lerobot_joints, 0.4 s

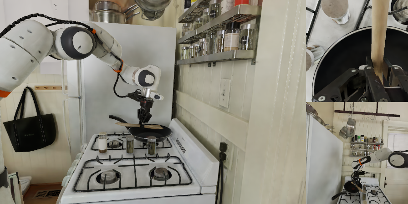R joints 10 41 0 -79 6 109 17, 666 144 117, -21 7 -98, 18 98 3, 19. Camera 76 -650 438, 64 75 -18, 77 -64 3
{"j1.pos": 9.8, "j2.pos": 40.7, "j3.pos": 0.4, "j4.pos": -79.2, "j5.pos": 5.9, "j6.pos": 109.0, "j7.pos": 17.1, "grip.pos": 22}

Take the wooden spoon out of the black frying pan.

{"j1.pos": 5.7, "j2.pos": 29.5, "j3.pos": -0.4, "j4.pos": -95.4, "j5.pos": 2.3, "j6.pos": 115.4, "j7.pos": 4.8, "grip.pos": 0}
